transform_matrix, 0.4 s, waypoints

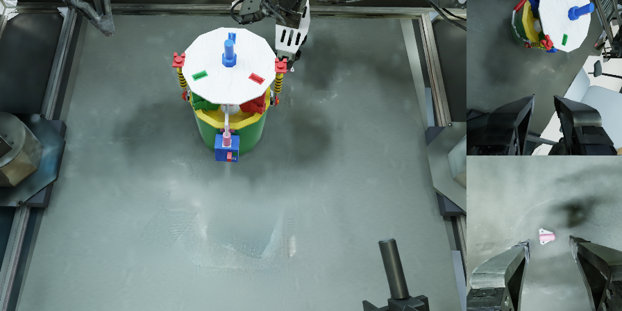R 267 -99 32, -2 4 -100, 97 -23 -3, 42. L 99 217 309, -36 -44 -82, -63 -54 57, 26. Camera -374 3 836, 44 2 -90, 3 -100 -1
right matrix: 0.234 0.972 -0.018 0.267 0.971 -0.234 0.043 -0.099 0.037 -0.028 -0.999 0.032; gripper: 0.042
left matrix: 0.691 -0.627 -0.360 0.099 -0.718 -0.535 -0.445 0.217 0.086 0.566 -0.820 0.309; gripper: 0.026

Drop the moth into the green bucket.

right matrix: 0.233 0.972 -0.027 0.262 0.972 -0.232 0.032 -0.102 0.025 -0.034 -0.999 0.016
left matrix: 0.691 -0.627 -0.360 0.099 -0.718 -0.535 -0.446 0.217 0.087 0.566 -0.820 0.309; gripper: 0.027
